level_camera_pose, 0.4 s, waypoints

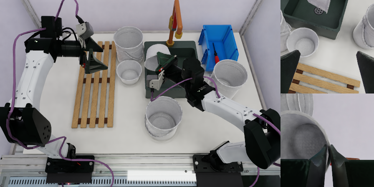R 64 677 543, -74 12 67, -3 -99 14, 5. L -150 640 506, 92 32 23, 27 -9 -96, 87. Camera 943, -1 88 48, 100 1 0
R516669386426512567497401514005 L462660377592532523527491404087

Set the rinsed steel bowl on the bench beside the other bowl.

R499661381411514544493402516000 L464659378590534526530493405087
